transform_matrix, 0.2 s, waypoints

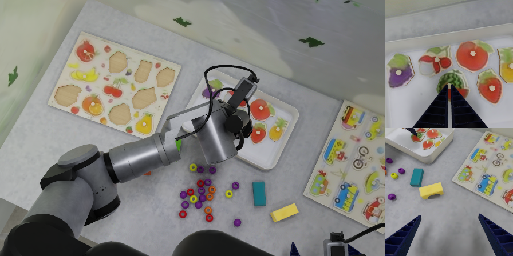R 255 -217 82, 61 36 -71, 51 -86 0, 103. L 477 70 20, 49 -9 -87, -19 -98 0, 7. Camera 124 33 1119, 24 11 -96, 41 -91 0
right matrix: 0.612 0.507 0.607 0.255 0.357 -0.862 0.361 -0.217 0.706 -0.004 -0.708 0.082; gripper: 0.103
left matrix: 0.850 -0.186 0.493 0.477 -0.162 -0.983 -0.091 0.070 0.501 -0.003 -0.865 0.020; gripper: 0.007

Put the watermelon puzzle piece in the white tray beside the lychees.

left matrix: 0.849 -0.187 0.494 0.477 -0.163 -0.982 -0.091 0.070 0.502 -0.003 -0.865 0.020; gripper: 0.019
